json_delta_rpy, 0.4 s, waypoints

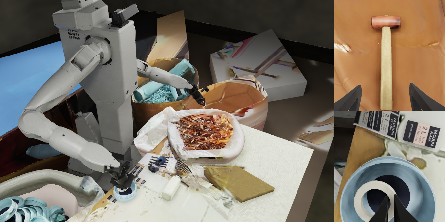R 338 -534 45, -2 34 -94, 100 5 0, 7. L 449 611 -126, 43 35 -83, 64 -77 0, 59. Camera 886 -1454 1222, -28 78 -56, 94 34 0

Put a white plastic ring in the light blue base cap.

{"right": {"position": {"x": 0.9, "y": -2.9, "z": -11.5}, "rotation": {"roll": 0.0, "pitch": -0.6, "yaw": -0.2}, "grip": 0.00}, "left": {"position": {"x": 0.0, "y": 0.1, "z": 0.1}, "grip": 0.66}}
